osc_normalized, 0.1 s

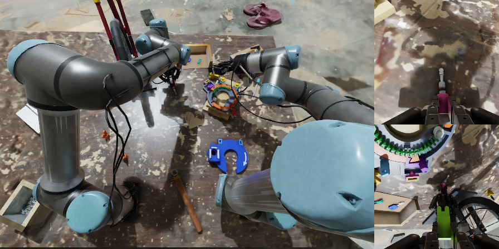R 565 -120 223, 35 73 -59, -72 61 32, 20. L 622 76 19, -38 -14 -91, -35 94 0, 17. Camera 82 12 780, 36 -3 -93, -1 -100 2

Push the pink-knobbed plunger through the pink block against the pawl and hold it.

[0.000, 0.000, 0.000, 0.000, 0.000, 0.000, 1.00, -0.002, -0.001, 0.040, 0.000, 0.000, 0.000, 1.00]
